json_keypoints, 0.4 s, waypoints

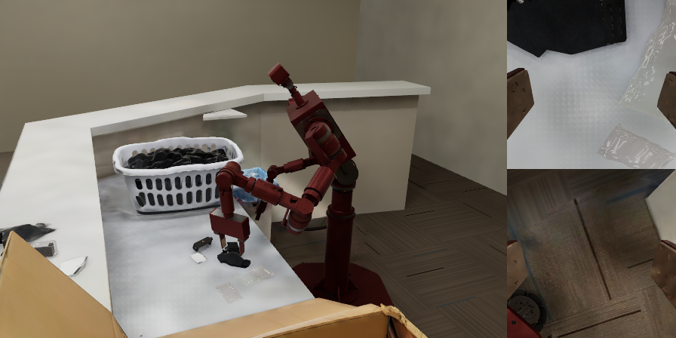R 416 -417 -266, 31 -1 -95, 0 -100 1, 74. L 523 599 99, -8 -14 -99, -84 54 0, 74. Base. Camera 458 2043 933, -1 -94 -34, -100 1 0
{"right": {"points": [378.9, -415.8, -151.9, 415.9, -370.3, -266.7, 415.6, -464.2, -265.6]}, "left": {"points": [533.0, 615.3, 217.7, 483.4, 624.5, 99.2, 562.4, 573.6, 99.4]}, "base": [0.0, 0.0, 0.000]}

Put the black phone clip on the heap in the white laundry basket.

{"right": {"points": [378.9, -415.7, -151.9, 416.0, -370.2, -266.7, 415.6, -464.2, -265.6]}, "left": {"points": [533.0, 615.4, 217.7, 483.4, 624.6, 99.1, 562.3, 573.6, 99.4]}, "base": [12.1, -14.9, -0.039]}
